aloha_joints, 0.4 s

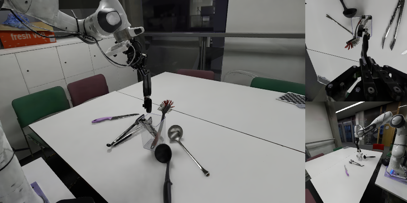R joints -5 0 8 -112 -18 125 5, 622 -24 387, 25 -26 -93, -9 95 -29, 10. Camera 28 -656 639, 65 64 -42, 68 -73 -6
[-0.088, 0.002, 0.133, -1.949, -0.319, 2.180, 0.079, 0.11]

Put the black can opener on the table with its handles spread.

[-0.086, 0.002, 0.132, -1.955, -0.319, 2.181, 0.079, 0.00]
